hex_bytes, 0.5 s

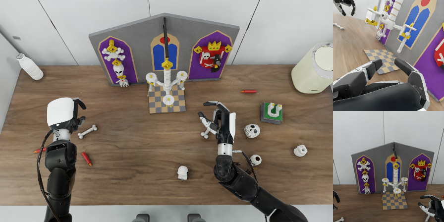R 131 740 339, -81 17 57, 49 -35 80, 22, tips -8 133 177, -5 176 172, -12 129 110, -34 125 105, -51 127 109. L -311 760 333, 28 91 29, -3 -30 95, 23, tips 52 134 169, 48 179 163, 41 131 105, 62 128 97, 78 128 96. Camera 849, 0 91 41, 100 0 0

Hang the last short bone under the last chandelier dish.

8AE8F748B74C69C57BB4480080080080080080080080080080080080080080080095A7208C591F8DB56AB40800800800800800800800800800800800800800800800
